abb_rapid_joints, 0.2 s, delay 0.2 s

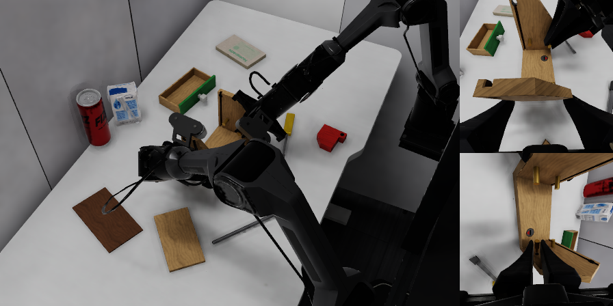R joints 45 112 -64 -48 27 -6, 361 -43 72, 54 10 -84, 84 -4 53, 8. L joints -10 125 -84 -52 58 114, 401 85 68, -3 -67 -74, -100 4 0, 88. Camera -14 731 1023, 30 -57 -77, -89 -46 0
T_ROB_R: MoveAbsJ [44.9,111.6,-64.1,-48.4,26.7,-5.5], vmax, fine, tool0;
T_ROB_R: g_MoveTo 8.0;
T_ROB_L: MoveAbsJ [-9.7,125.5,-84.4,-51.6,58.0,113.6], vmax, fine, tool0;
T_ROB_L: g_MoveTo 87.9;

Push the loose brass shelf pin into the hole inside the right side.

T_ROB_R: MoveAbsJ [44.8,110.2,-62.8,-48.3,27.0,-5.9], vmax, fine, tool0;
T_ROB_R: g_MoveTo 0.6;
T_ROB_L: g_MoveTo 80.5;
